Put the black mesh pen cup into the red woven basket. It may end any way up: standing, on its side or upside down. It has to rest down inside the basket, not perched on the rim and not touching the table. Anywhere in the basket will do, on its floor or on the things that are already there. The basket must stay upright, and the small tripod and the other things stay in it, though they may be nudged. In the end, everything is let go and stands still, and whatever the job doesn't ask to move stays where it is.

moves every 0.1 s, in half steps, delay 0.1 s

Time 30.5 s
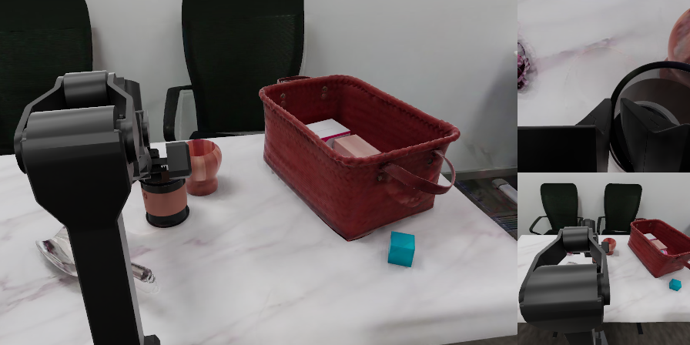C532 R446612429486569571598500520005

R501434498
R501414498503504500496
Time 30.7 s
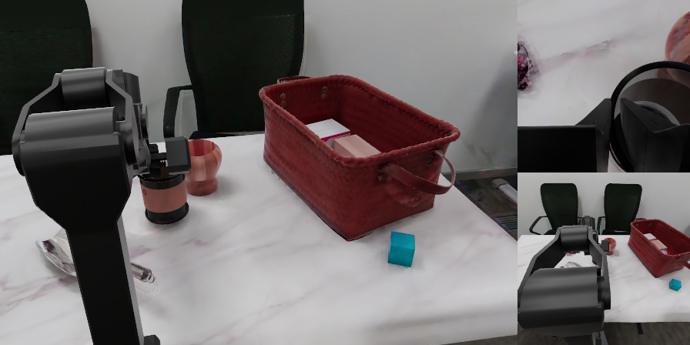C532 R446608429486570570598500520005

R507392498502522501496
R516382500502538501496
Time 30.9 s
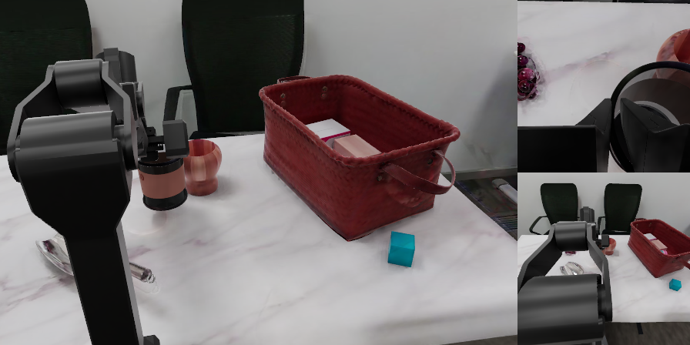C532 R446599429488569571598499518003

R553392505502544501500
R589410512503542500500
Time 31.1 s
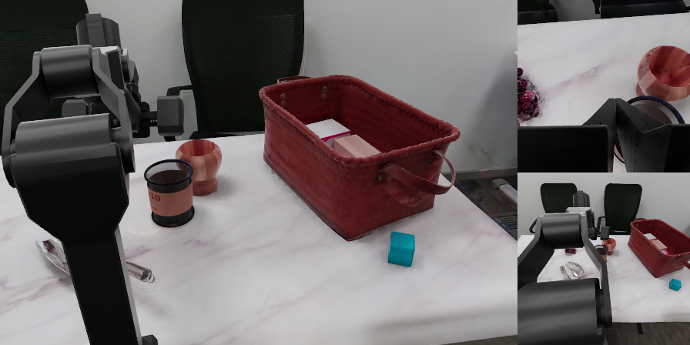C532 R449587429498569573600499503000

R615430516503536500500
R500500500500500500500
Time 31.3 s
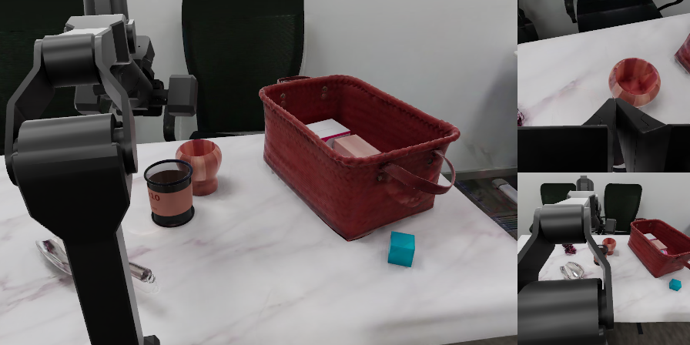C532 R459579431509568573599499489000

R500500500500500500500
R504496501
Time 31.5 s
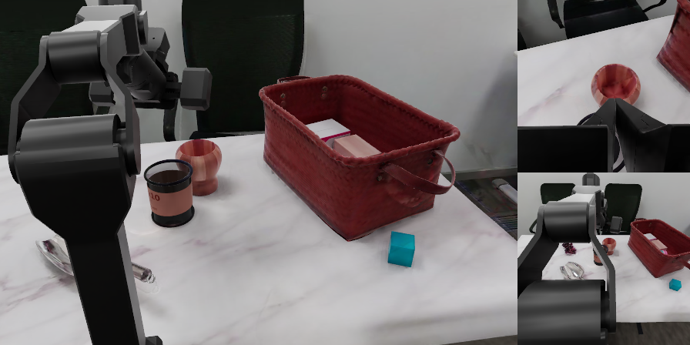C532 R459579431509568572599499489000

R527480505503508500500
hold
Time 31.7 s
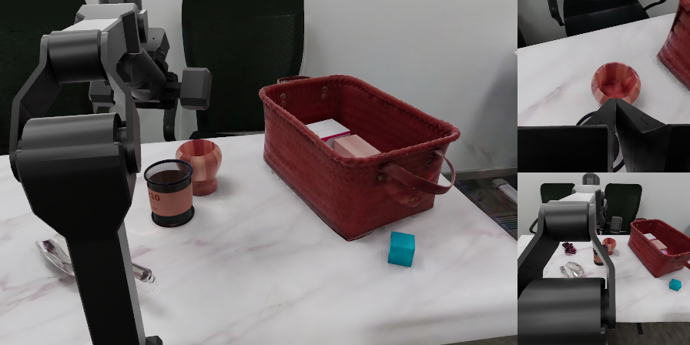C532 R462578431512568572599498486000

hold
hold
